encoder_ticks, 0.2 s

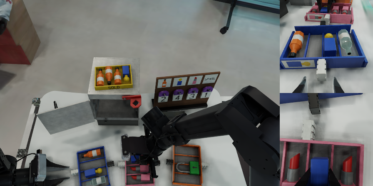R joints 39 113 51 -7 -22 -50, 240 -19 23, -3 49 -87, 100 7 0, 20. L joints 23 131 34 -25 68 125, 199 216 23, 18 -93 -31, -98 -19 0, 30. Camera -28 -5 780, 57 -3 -82, -4 -100 1
2490,3336,2628,1967,1797,1474,20,2308,3535,2440,1769,2822,3472,30

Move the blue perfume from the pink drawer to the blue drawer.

2493,3288,2643,1897,1800,1474,0,2308,3535,2440,1769,2822,3472,30
